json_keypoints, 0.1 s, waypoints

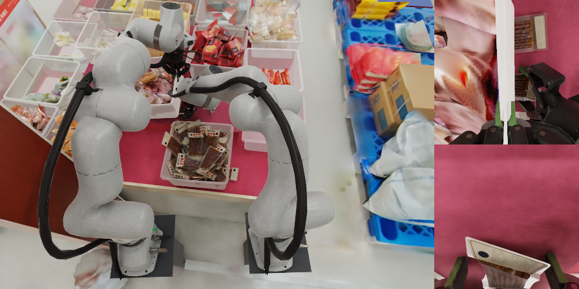R 599 101 87, 3 48 -88, -100 9 1, 84. L 672 121 253, -11 8 -99, -10 -99 -7, 7. Camera -158 -46 1181, 45 -1 -89, -3 -100 0
{"right": {"points": [595.6, 43.1, 191.8, 651.1, 96.4, 86.0, 547.6, 105.7, 87.5]}, "left": {"points": [684.9, 111.5, 371.5, 670.5, 107.6, 251.6, 673.2, 134.8, 253.5]}}

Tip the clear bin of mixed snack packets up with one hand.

{"right": {"points": [597.7, 45.7, 185.2, 654.7, 98.1, 79.9, 551.7, 108.4, 80.2]}, "left": {"points": [683.3, 104.5, 369.7, 668.6, 103.8, 250.2, 670.6, 123.7, 251.5]}}
